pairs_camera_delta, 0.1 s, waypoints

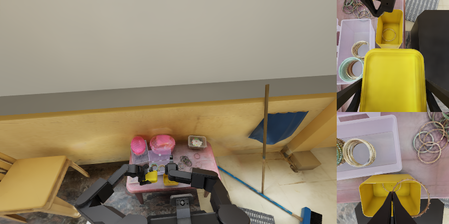R 25 484 1161, 1 53 85, 100 -1 0, 2. L -140 491 1083, 59 53 61, 10 70 -70, 89. Camera 1280, -2 -70 -71

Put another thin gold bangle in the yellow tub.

R: position x=-17 y=+47 z=-9 rotation rx=+1.0 ry=-1.0 rz=+0.1 grip=-2 | L: position x=+0 y=+0 z=+0 rotation rx=+0.1 ry=+0.4 rz=-0.4 grip=-41
